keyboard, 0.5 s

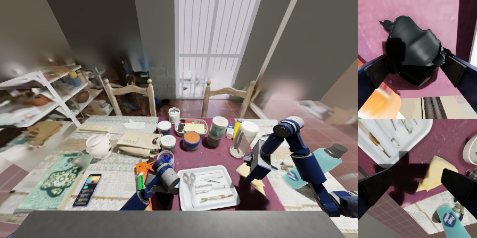R 365 587 287, 0 100 0, 50 0 87, 86. L -69 706 223, 0 100 1, 99 0 -10, 77. Base. Camera 719, 0 63 78, 100 -1 0

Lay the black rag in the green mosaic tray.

L> a2 r6 s2 x3
